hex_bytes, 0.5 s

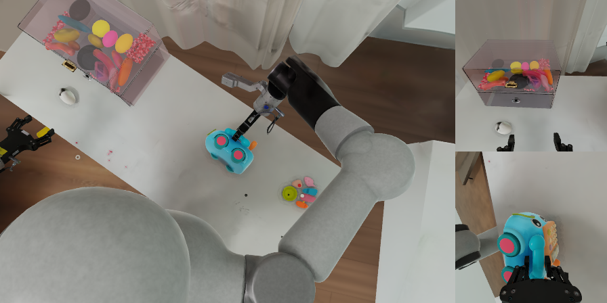R 35 990 161, -46 77 -44, 52 64 57, 27. L -531 867 164, 41 57 71, 86 0 -50, 69. Camera 1123, 0 99 11, 100 0 0

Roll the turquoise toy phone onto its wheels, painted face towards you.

7F37BA7D37A684B6FCFFF800800800800800800000
